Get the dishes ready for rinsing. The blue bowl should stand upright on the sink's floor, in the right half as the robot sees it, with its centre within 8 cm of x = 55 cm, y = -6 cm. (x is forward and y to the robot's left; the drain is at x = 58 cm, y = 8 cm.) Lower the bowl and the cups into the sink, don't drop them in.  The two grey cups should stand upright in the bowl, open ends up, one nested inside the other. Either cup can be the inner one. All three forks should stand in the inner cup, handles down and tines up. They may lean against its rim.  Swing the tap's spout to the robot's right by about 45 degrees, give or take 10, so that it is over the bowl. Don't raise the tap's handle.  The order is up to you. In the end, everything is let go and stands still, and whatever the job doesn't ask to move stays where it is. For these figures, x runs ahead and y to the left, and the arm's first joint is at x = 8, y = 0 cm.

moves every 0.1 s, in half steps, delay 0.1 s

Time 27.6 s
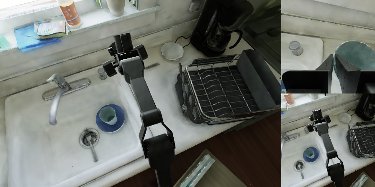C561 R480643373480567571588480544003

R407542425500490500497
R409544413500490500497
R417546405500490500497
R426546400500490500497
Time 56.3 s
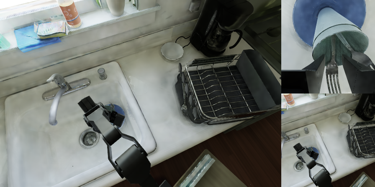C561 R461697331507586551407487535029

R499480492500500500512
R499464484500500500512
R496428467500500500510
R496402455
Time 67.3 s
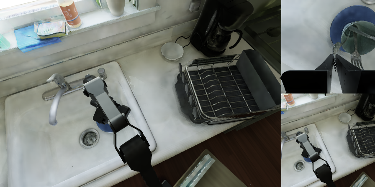C561 R472680324520598505413515547006

R500500500500500500522
hold
hold
hold
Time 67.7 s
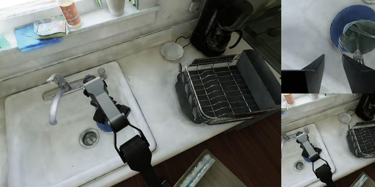C561 R473680324520598505413515547030

hold
R494470497
R490436496
R466432488510488504500
R442446482517478507500
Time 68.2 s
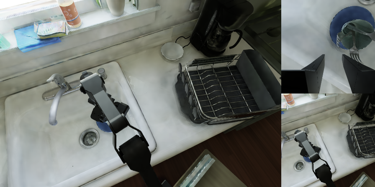C561 R471673323519598506412514546030

R428454480523472510506
R430454480523472510506
R432454480523472510507
R430454480523474510500
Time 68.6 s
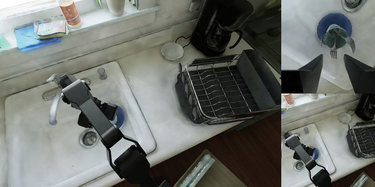C561 R457663319510597523405502530037

R428452480523472510506
R432454480521472510500
R431452478523472510506
R432452480523474510500
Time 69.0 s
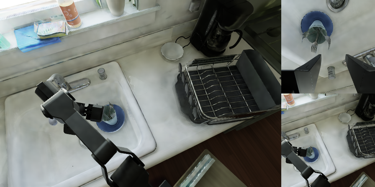C561 R442653315496592538401492511043

R430450480523474510506
R430450480523472510500
R429450478522472512506
R431450478523472510500
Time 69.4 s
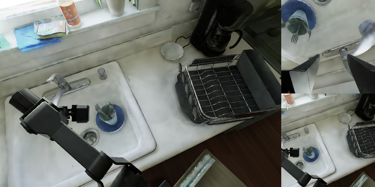C561 R428644311481585550402484490049

R431452478523474510505
R430450480525474510500
R457468489515484507500
R487490496504494503500
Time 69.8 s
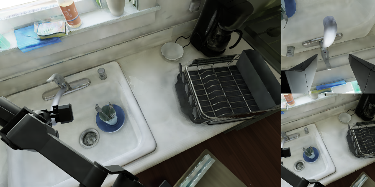C561 R414634307466575557407480469054

hold
hold
hold
hold
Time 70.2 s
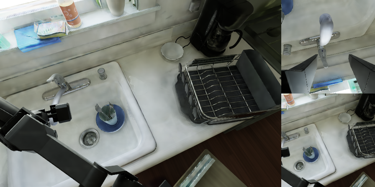C561 R413634307465574557407480468054

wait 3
R499510506
R498522510
R498530512
R496530511
R496528510
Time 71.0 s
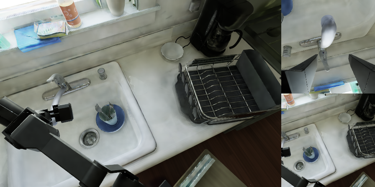C561 R413638309465574557407480469054

R498528510500500498500
R498524510
R496526511
R496526511
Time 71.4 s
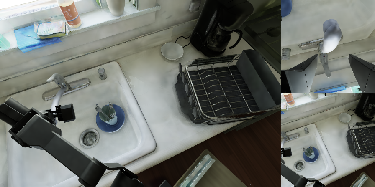C561 R413643311465574557407480469054

R496530511
R498528512
R498530512
R496530510
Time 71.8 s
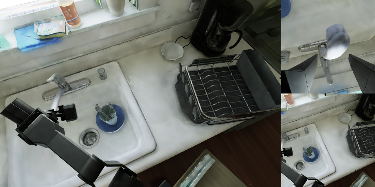C561 R412649313465574557407480469054

R496526510
R508514510502498500500
R521506510502496498500
R527502511500494498500
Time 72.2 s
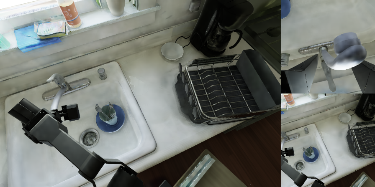C561 R413653315465574557407481468054

R527498511500492500500
R527498511500494500500
R527502511500494500500
R527500511500494500500
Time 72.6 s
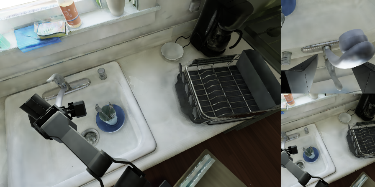C561 R419653317463574556409481464054

R529502511500494498500
R519502507
R516500511500496500500
R520500514500494500500
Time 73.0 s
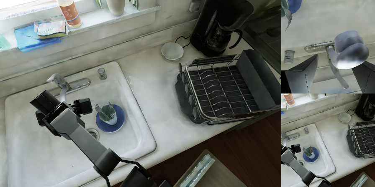C561 R424653319461574554410481462054

R523500518500494500500
R521502518502494498500
R521500518500494500500
R524500516500494500500
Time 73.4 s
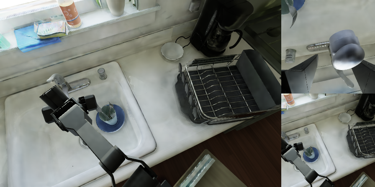C561 R428653323459574553411481458054

R524500516500494500500
R523502518500494498500
R514500511
R516500515500496500500
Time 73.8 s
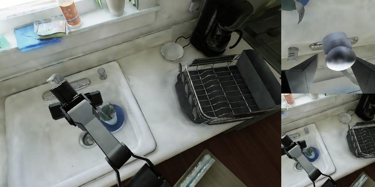C561 R432653326457574551413481455054

R515500519500494500500
R518500523500494500500
R516500525502494500500
R516500523500494500500
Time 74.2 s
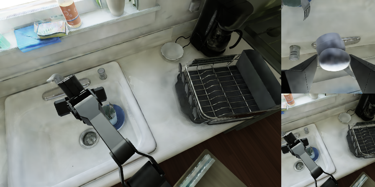C561 R436652330455574550414481452054

R518502523500494498500
R518498523500494498500
R518500523500494500500
R511502516
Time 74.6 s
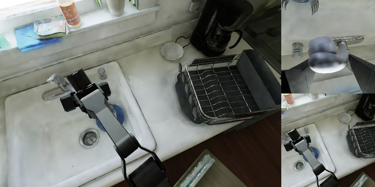C561 R439652335454574548416481449054

R514456490
R516410468
R540408454496498489500
R561432452487498480500
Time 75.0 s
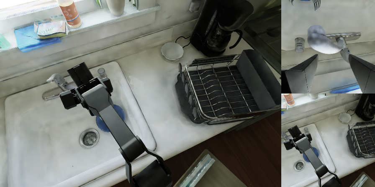C561 R443642332453575547417481448054

R574448450484500473500
R576446448484502473500
R544466467491500484500
R514488490
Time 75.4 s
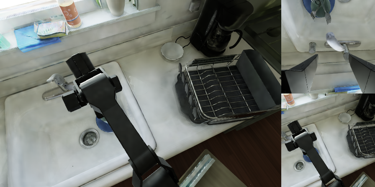C561 R456630323467586539414490449054

hold
hold
hold
hold
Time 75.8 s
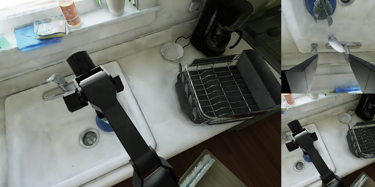C561 R457630323468586539414491449054

hold
hold
hold
hold
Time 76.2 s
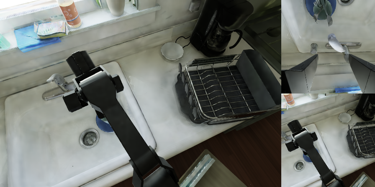C561 R457630323468586538414491449054

hold
hold
hold
hold
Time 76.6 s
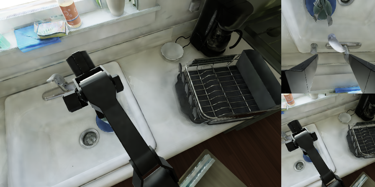C561 R457630323468586538414491449054

hold
hold
hold
hold
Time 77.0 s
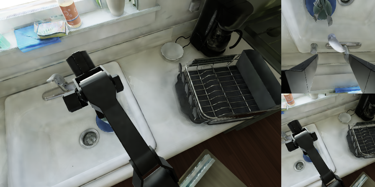C561 R457630323468586538414491449054

done
